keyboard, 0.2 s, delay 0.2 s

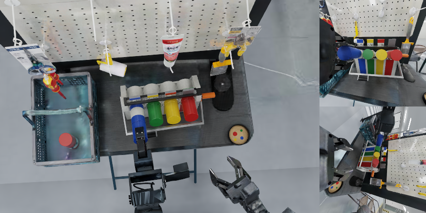R 189 1433 137, -55 30 78, 82 0 57, 63. L -63 1376 225, -13 41 90, 7 91 -40, 44. Camera 1603, 0 97 22, 100 0 0

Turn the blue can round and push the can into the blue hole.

R> a3 r6 w1 e1 x10 L> a1 f4 w7 x44
